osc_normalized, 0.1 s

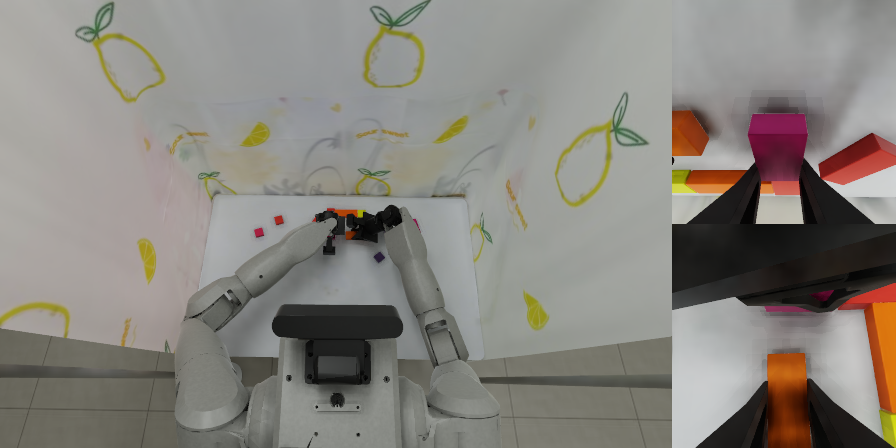R 567 -54 24, 1 62 -79, 100 -3 -1, 29. L 597 30 25, 33 -3 -94, 4 100 -2, 29. Camera 72 -6 1290, 39 2 -92, 1 -100 -1

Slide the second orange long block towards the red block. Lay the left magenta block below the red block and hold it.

[0.000, 0.000, 0.000, 0.000, 0.000, 0.000, 1.00, 0.003, 0.000, 0.001, 0.000, 0.000, 0.000, 1.00]
